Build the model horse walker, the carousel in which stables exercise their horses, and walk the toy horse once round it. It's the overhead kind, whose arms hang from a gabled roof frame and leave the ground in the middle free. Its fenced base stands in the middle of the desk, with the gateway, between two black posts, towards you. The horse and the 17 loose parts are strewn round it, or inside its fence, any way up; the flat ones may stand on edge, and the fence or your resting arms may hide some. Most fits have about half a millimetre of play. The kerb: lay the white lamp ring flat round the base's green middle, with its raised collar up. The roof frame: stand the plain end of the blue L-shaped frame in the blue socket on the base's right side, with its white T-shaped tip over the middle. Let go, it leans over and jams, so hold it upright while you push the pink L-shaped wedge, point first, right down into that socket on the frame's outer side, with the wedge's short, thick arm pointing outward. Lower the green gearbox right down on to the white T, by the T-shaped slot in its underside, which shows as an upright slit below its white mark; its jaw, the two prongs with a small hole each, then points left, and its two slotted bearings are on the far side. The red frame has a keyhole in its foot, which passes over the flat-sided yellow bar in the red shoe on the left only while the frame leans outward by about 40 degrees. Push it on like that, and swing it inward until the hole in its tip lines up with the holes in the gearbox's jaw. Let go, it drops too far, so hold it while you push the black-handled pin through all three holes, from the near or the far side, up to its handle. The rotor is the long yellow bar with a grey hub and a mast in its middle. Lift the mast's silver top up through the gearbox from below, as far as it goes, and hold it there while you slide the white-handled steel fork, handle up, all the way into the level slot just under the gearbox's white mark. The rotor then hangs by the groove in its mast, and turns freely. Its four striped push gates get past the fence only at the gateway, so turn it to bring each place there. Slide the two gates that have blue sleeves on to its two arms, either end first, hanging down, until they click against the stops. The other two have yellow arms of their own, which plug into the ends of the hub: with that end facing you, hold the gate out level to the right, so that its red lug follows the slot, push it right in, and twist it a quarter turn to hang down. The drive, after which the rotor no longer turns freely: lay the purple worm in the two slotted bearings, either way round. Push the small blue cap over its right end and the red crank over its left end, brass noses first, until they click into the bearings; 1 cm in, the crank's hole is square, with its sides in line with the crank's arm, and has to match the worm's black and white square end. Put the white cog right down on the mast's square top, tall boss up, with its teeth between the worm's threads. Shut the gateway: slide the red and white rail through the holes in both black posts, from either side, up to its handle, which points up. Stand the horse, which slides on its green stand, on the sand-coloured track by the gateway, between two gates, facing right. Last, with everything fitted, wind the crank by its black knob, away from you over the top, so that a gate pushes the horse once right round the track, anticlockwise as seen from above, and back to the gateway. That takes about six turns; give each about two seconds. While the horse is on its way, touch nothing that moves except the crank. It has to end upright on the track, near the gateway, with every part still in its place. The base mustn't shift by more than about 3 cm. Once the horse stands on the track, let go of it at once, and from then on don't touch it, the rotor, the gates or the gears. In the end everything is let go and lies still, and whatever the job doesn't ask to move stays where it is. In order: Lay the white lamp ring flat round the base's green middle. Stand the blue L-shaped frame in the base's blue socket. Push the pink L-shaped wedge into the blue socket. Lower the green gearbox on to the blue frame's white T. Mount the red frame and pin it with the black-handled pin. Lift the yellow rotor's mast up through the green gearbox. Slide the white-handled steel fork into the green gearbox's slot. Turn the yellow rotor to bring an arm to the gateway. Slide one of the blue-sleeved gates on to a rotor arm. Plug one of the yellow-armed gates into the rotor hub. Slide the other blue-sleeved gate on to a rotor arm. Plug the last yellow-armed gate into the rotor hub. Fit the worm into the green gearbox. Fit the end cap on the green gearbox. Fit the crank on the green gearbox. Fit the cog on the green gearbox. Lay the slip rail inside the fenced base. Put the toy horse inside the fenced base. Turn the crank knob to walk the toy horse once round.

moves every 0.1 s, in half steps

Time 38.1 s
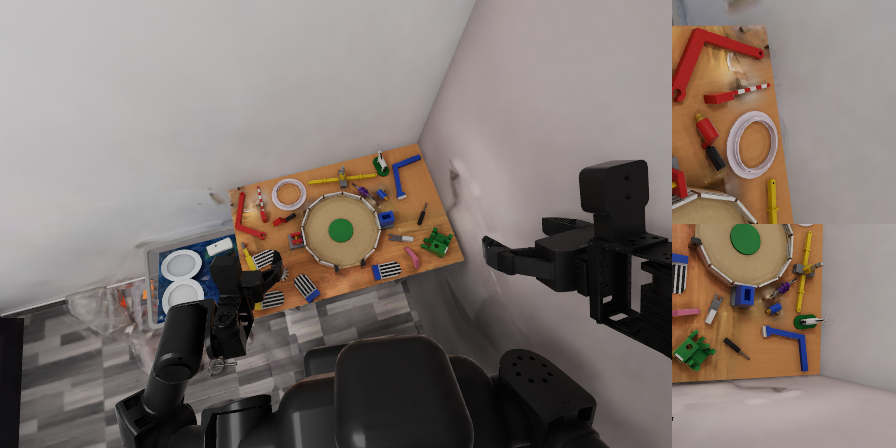C572 R564627288483583553596502528095e589584184 L446695299501558581600498500095e401698199

L503504507496506502500
L506508513494512506500
L504510519491516511500
L506512523488518511500e448422533
L503508521489516510500e455428526
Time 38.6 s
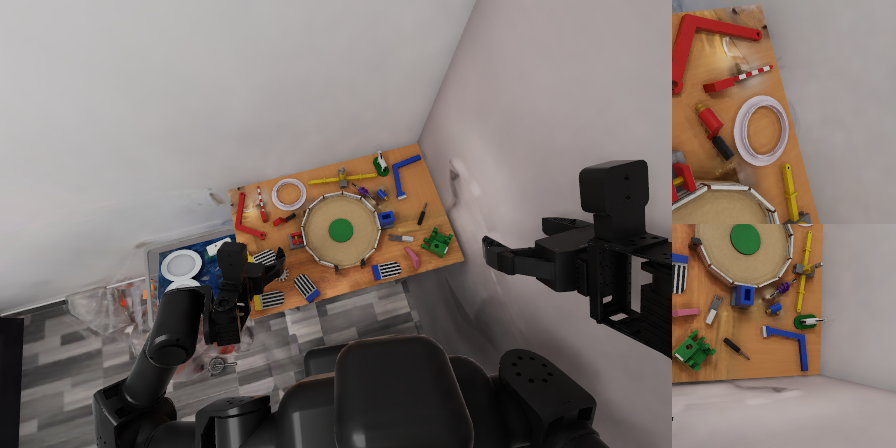C572 R564627288483583553596502528095e589584184 L448697302508564576599504487095e394688205

L501510520491514511500
L506512523488518511500
L504510524488518511500
L503508525489518510460
L507510526488520511460
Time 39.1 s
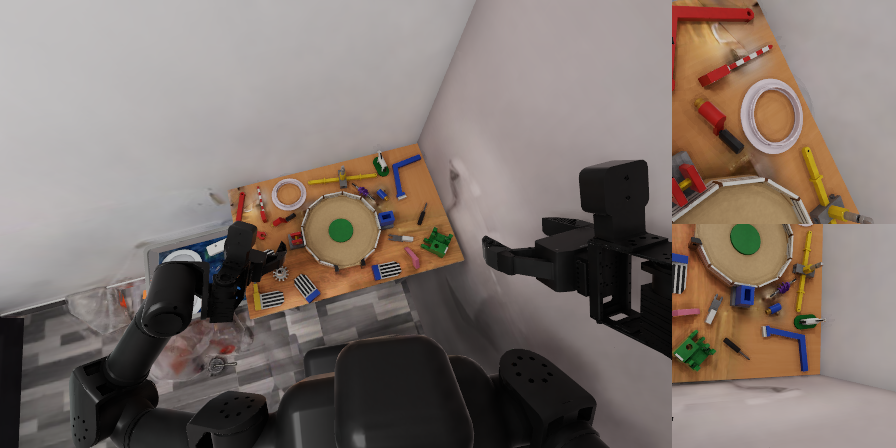C572 R564627288483583553596502528095e589584184 L450700308513573567595511470083e390677216

L505508525491518511460
L510506525489518510460
L509508527488520511463e509474560
L507508526489518510473e509472553
L505508525491518511485
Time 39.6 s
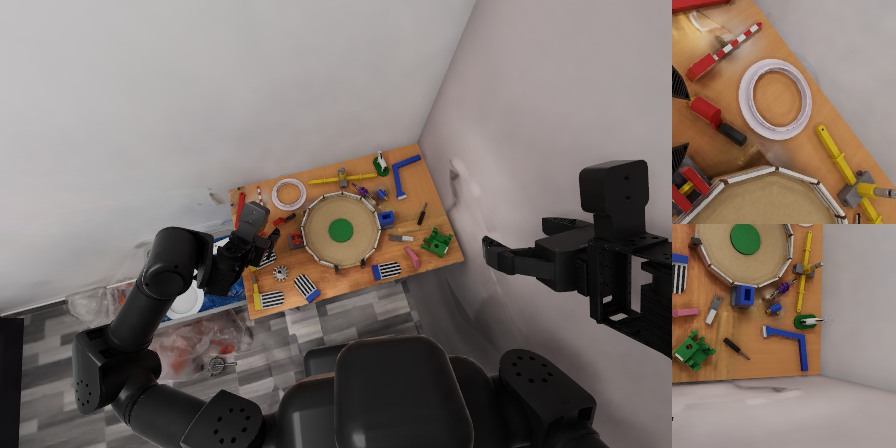C572 R564627288483583553596502528095e589584184 L451703313516580558588515455027e391672230

L509510527489520510495
L509508527489518510500e517472551
L507506526489518510500e504442538
L505506525490520512500
L499506523490518512500
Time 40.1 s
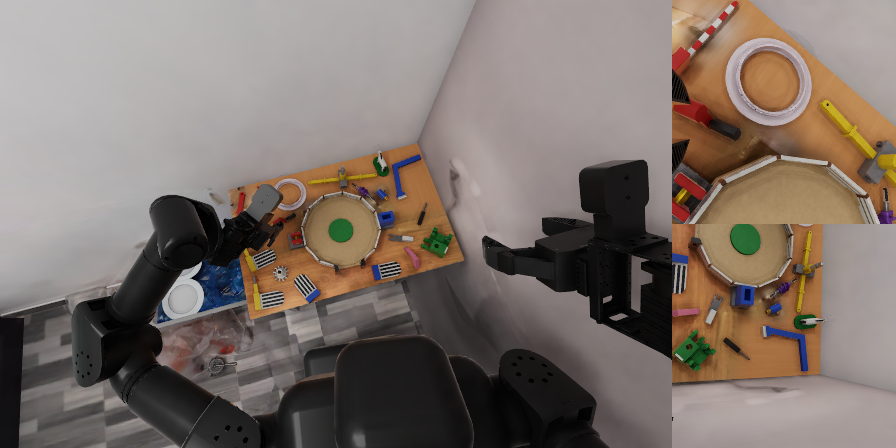C572 R564627288483583553596502528095e589584184 L454706319518588544575516436023e395662243

L505508522490518512500
L505508525490520512500
L508508522490518512500
L508508522490518512500
L508512522488520511500
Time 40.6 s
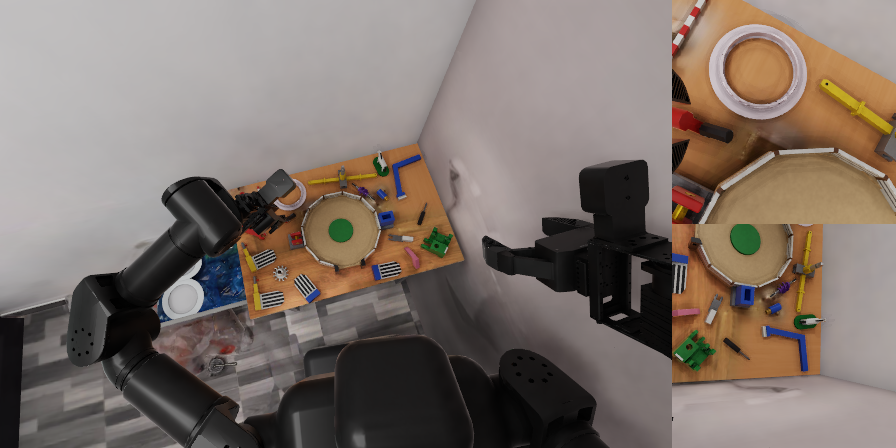C572 R564627288483583553596502528095e589584184 L455709325516593532561516423023e400651251

L508510522489520510500e519440522
L505512522490518512500e524434522
L498510525490518515500
L502510523490518512500
L499506513494510506500
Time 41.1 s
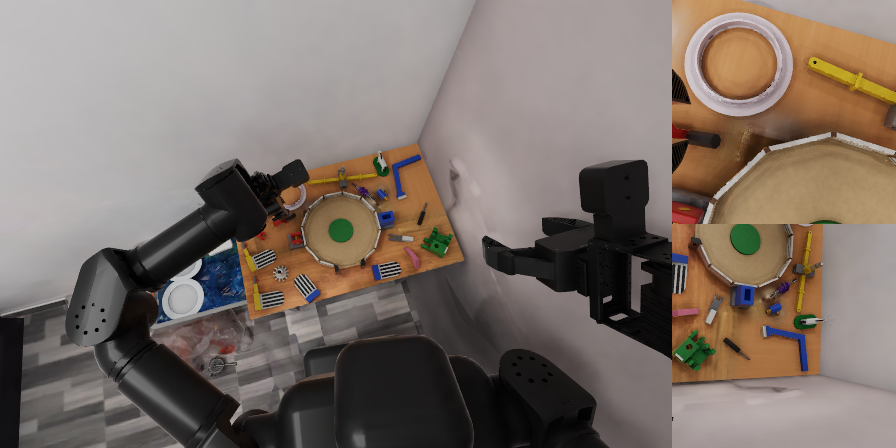C572 R564627288483583553596502528095e589584184 L457711330512597521547513412023e406639257

L499506513494508506500
L502506516493510507500
L504508517493512507500e530470520
L500508514493512507500e528472516
L497504512496508507500
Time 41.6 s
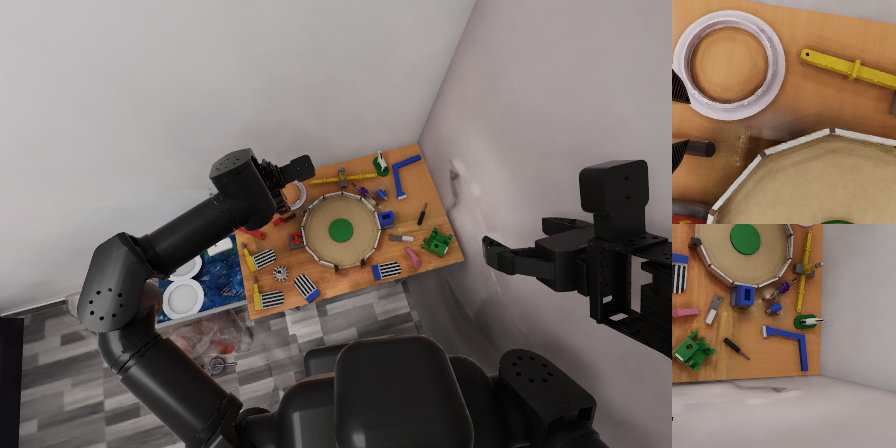C572 R564627288483583553596502528095e589584184 L458713333509599513537509408023e412634261

L500504512496508507500
L502504511494508506500
L502504511495508504500
L501504510497506505500
L499504509497506505500
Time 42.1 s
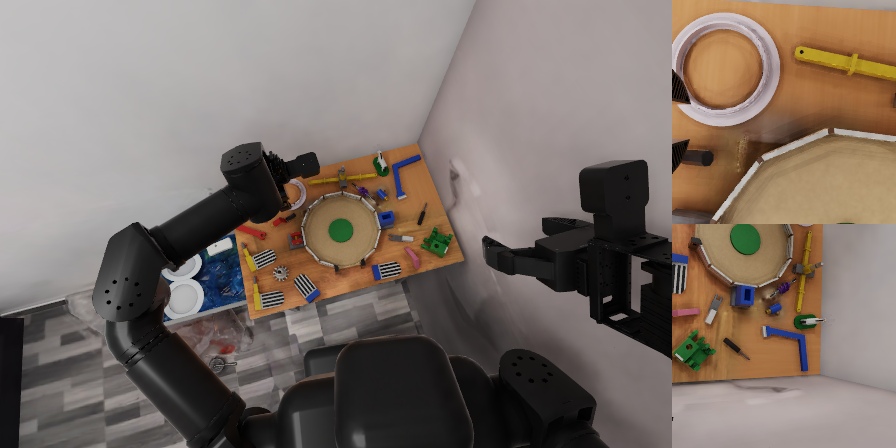C572 R564627288483583553596502528095e589584184 L458714336505599509531507405023e416632264

L503504507498506503500
L500504507498504503500
L503504507496504502500
L500502507496504502500
L500502507498504503500
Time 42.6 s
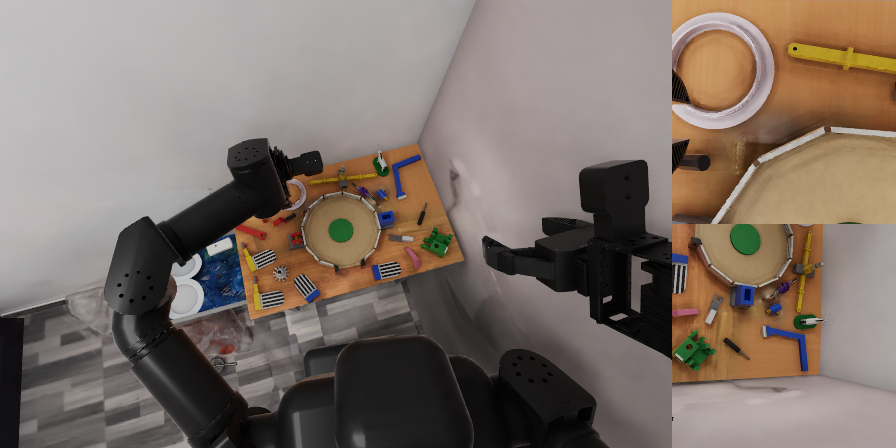C572 R564627288483583553596502528095e589584184 L459715337503600505526504403023e420631266

L500502507498506503500
L501502506498506503500
L500502507498504503500
L503502507496504502500
L500504507498504503500
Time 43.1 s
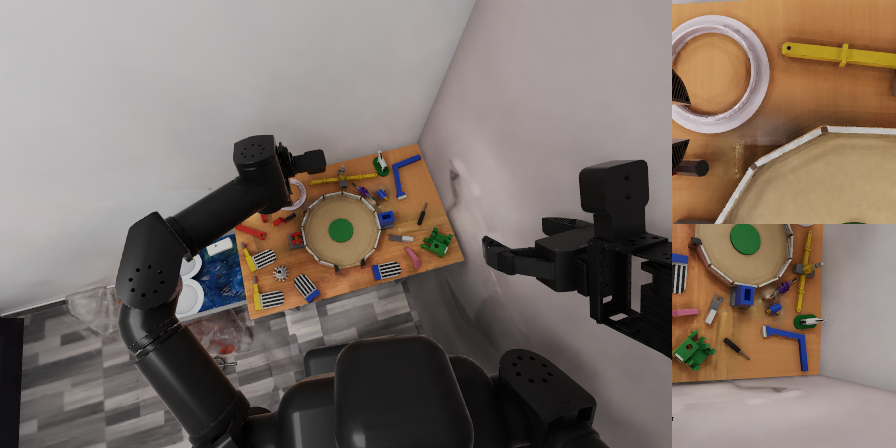C572 R564627288483583553596502528095e589584184 L459716339501600503521503402023e423631268

L500504507498504503500
L501504503
hold
hold
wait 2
L502528501e505516508
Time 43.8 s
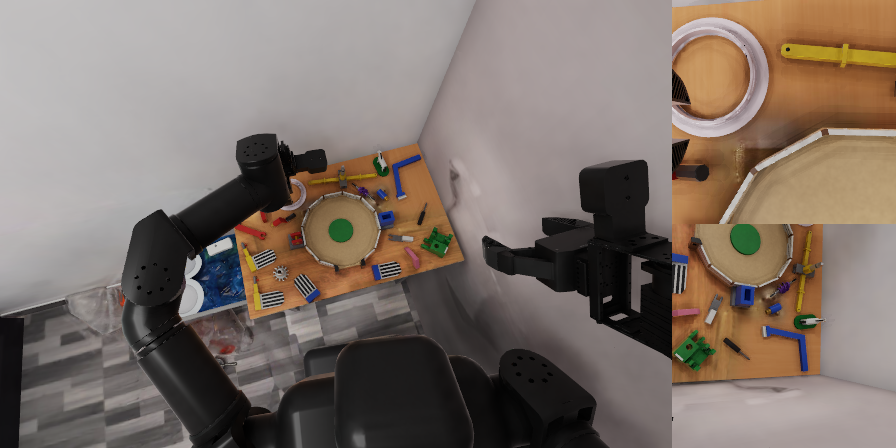C572 R564627288483583553596502528095e589584184 L459717340500600502520502402023e424632269

L503580502e509544515
L506596499499500502500e512552518
L504556493e508530510
L502512497
hold
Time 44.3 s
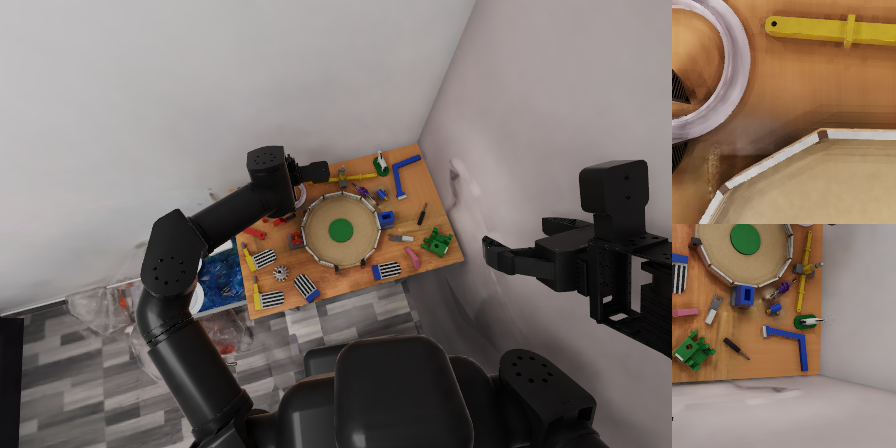C572 R564627288483583553596502528095e589584184 L460730339499600502520502402023e425638271

hold
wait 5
L500500500500500500477
L500500500500500500477
L500500500500500500486
hold
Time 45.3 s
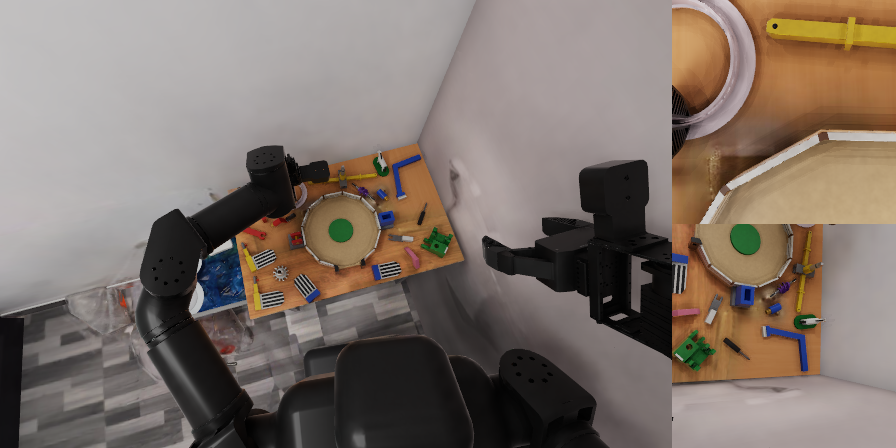C572 R564627288483583553596502528095e589584184 L460730339499600502520502402004e425637270

hold
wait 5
L513464494500502500497e502480497
L538384477499508497497e498436484
L558324459499514494497e495402471
L547348464502512497497e496416469
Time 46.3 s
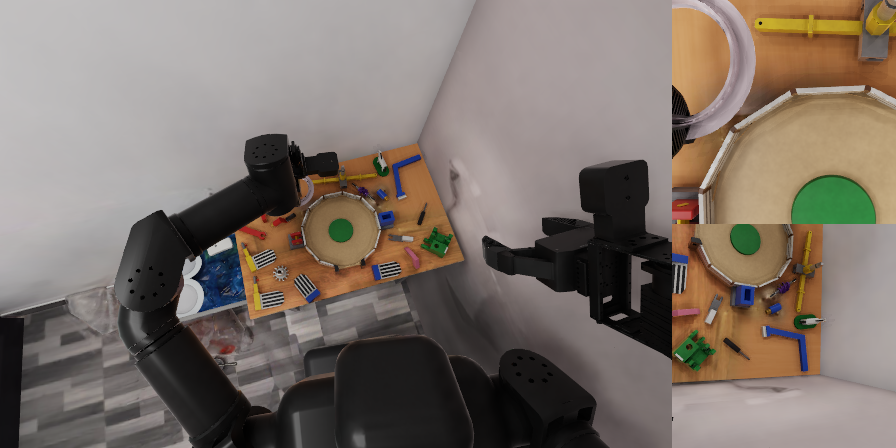C572 R564627288483583553596502528095e589584184 L467707333501600500514500401004e425627267

L521430482502506501497e500462486
L504486493
hold
hold
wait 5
L540524476500508500497e507508507
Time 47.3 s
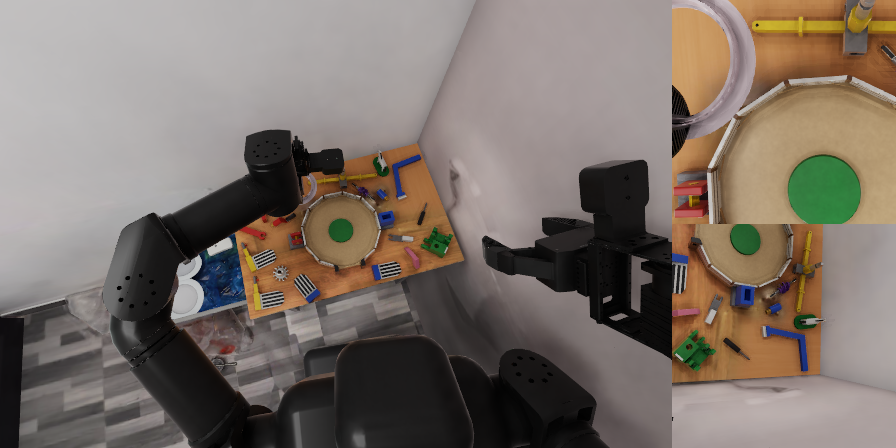C572 R564627288483583553596502528095e589584184 L470702331500600501512501401004e426623266

L619572415498528499497e530522524
L670602355493546500497e548534536
L631582361493540500497e543532530
L554534430497518501497e517516514
L509504487
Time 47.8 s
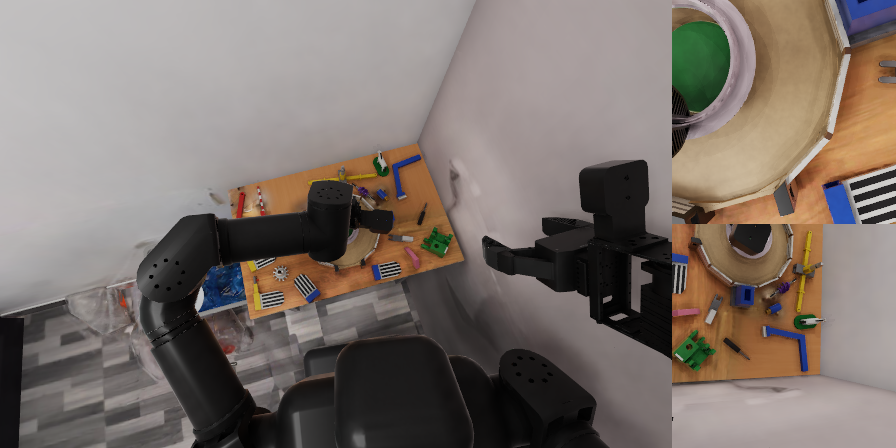C572 R564627288483583553596502528095e589584184 L495718308500600498488498401004e433628272

L502498504
hold
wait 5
L500506500e497504501
L500518500e498512503
L500522500e498514503
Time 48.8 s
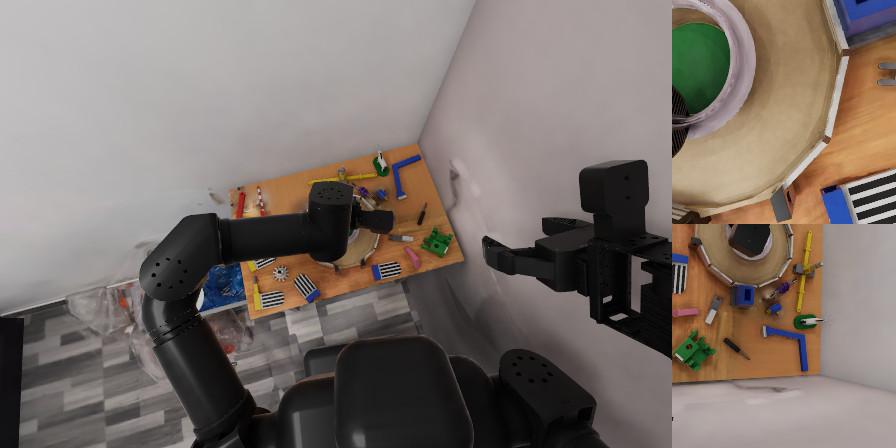C572 R564627288483583553596502528095e589584184 L496720308500600498488498401004e433630272

L498514499e499508502
L497504501
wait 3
L499504502
L499506502
L500508500
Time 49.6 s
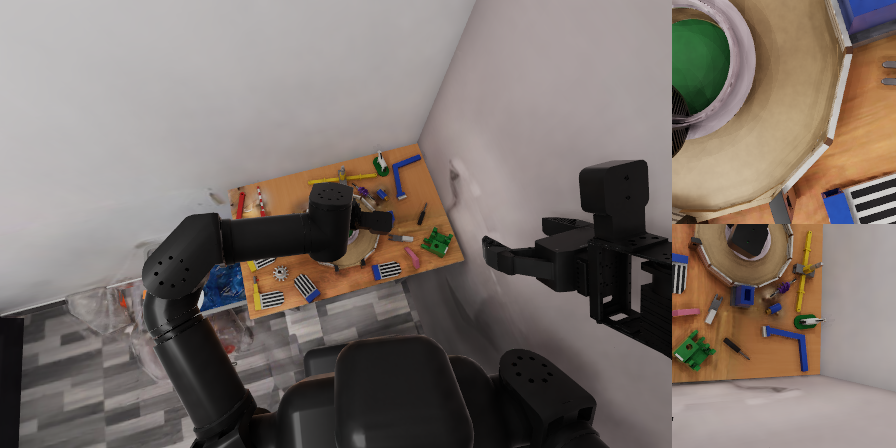C572 R564627288483583553596502528095e589584184 L496721308500600498488498401004e433631272

L500508500
L500508500
L500508500
L501508498
L501508498
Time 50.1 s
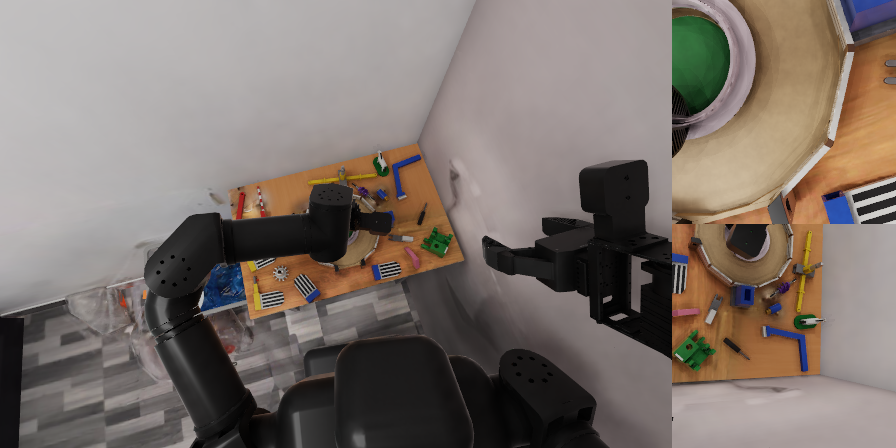C572 R564627288483583553596502528095e589584184 L496723308500600498488498401004e433632273

L500508500
L500508500
L500508500
L501506498
L501508498
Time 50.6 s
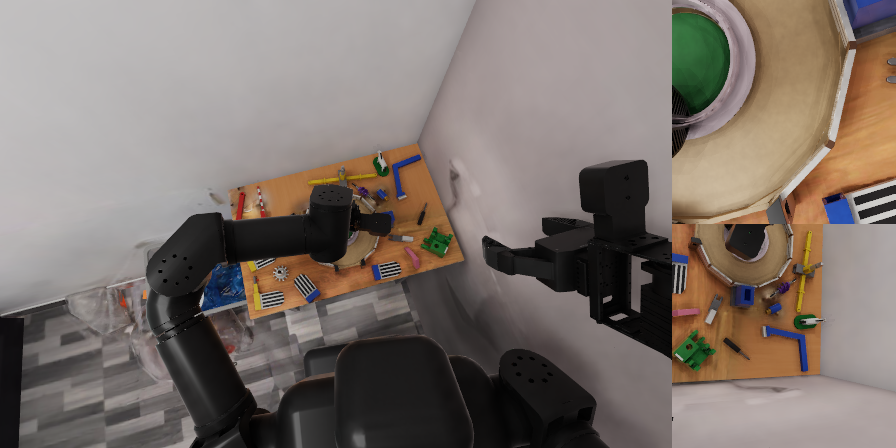C572 R564627288483583553596502528095e589584184 L495725308500600498488498401004e433633273

L500508500
L500508500
L500500500
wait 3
L500500500500500500520
L500500500500500500520
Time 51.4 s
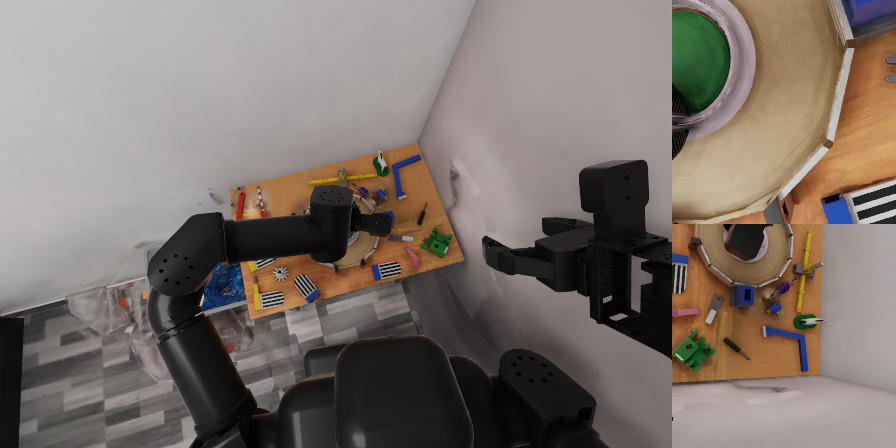C572 R564627288483583553596502528095e589584184 L496725308500600498488498401011e433633273

L500500500500500500516
L500500500500500500507
hold
hold
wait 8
L500480500
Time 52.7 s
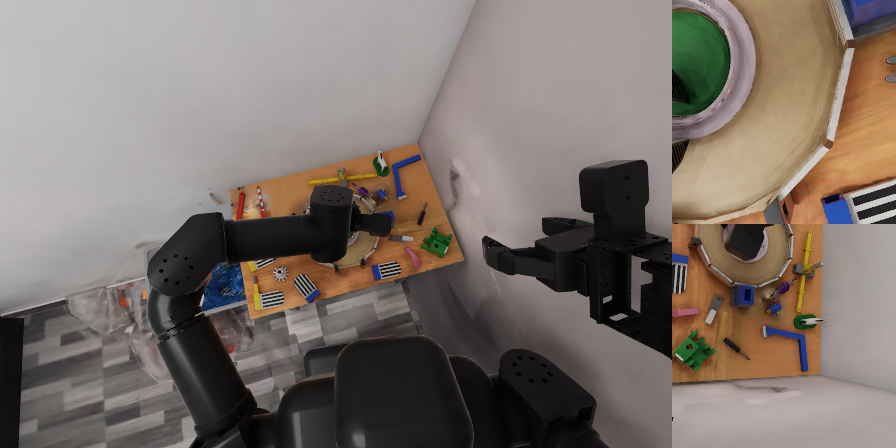C572 R564627288483583553596502528095e589584184 L496725308500600498488498401023e433633273

L499460502
L493432507499496494500
L485414509495492490500
L468406520493486481500
L459408526490480475500
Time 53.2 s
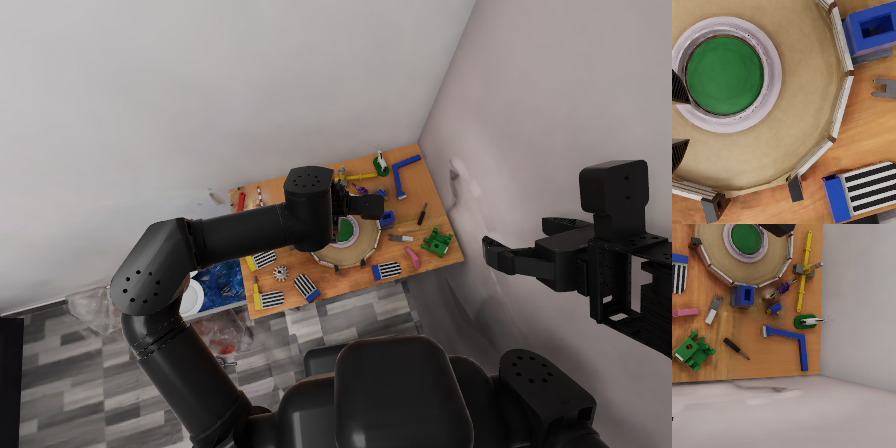C572 R564627288483583553596502528095e589584184 L491706310510599493494493400023e426625267

L459422526492480476500
L470436521494484480500
L485466509495492490500
L494488506
hold
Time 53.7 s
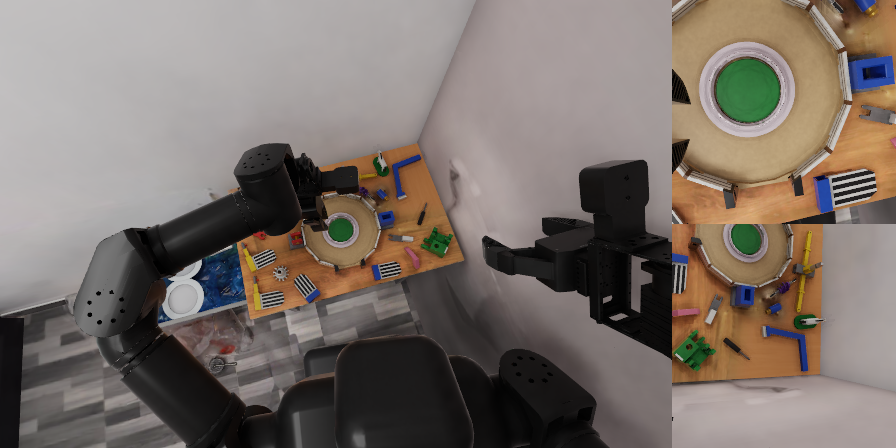C572 R564627288483583553596502528095e589584184 L486696313522597490503489401023e418623262

hold
hold
R501500503503500499500e499502497
R503498514507498500500e500504493
R507498526514496497500e500508486
R505496532519492496500e500512478
